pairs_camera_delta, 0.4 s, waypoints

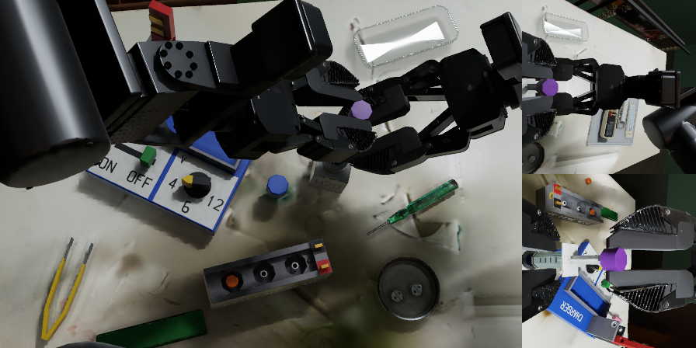R 99 -36 808, -89 34 31, -26 -93 27, 20. L 92 -60 720, 74 0 67, 26 92 -28, 20. Camera 857, 8 -31 -95

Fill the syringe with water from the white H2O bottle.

R: position x=+2 y=+1 z=+1 rotation rx=-0.1 ry=+0.2 rz=-0.1 grip=-13 | L: position x=+2 y=-3 z=-10 rotation rx=+0.2 ry=+0.3 rz=-0.1 grip=-9
